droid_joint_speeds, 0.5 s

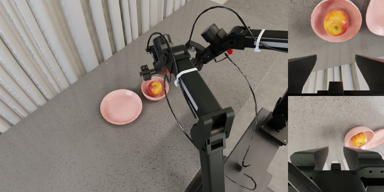R joints 9 97 78 -37 -16 3, 423 -130 122, 48 35 -80, -26 93 25, 34. L joints -26 125 128 -61 1 0, 487 19 154, 48 -23 -84, 43 90 0, 74. Camera 105 472 792, 42 -42 -81, -71 -71 0

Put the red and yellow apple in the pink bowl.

[0.00, 0.00, 0.00, 0.00, 0.00, 0.00, 0.58, 0.00, -0.01, -0.01, 0.01, 0.00, 0.00, 0.11]
